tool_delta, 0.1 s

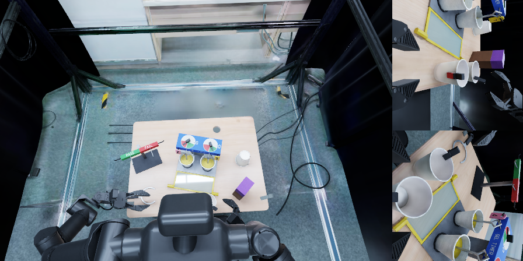R 84 1245 148, -59 58 57, 70 0 72, 104. L -268 1280 186, 90 43 6, 6 0 -100, 47. Camera 1379, -1 91 42, 100 1 0

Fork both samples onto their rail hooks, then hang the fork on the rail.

R501500500500500499502 L459479451502492500502
